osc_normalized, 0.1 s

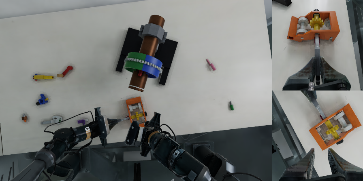R 146 -43 109, 2 20 -98, 92 -38 -6, 31. L 171 97 50, 9 -68 -73, -98 -18 4, 12. Camera 296 -17 696, 2 1 -100, -5 -100 -1

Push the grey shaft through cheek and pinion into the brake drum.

[-0.005, 0.001, -0.002, 0.011, 0.032, -0.092, 0.38, 0.000, 0.000, 0.000, 0.000, 0.000, 0.000, 1.00]
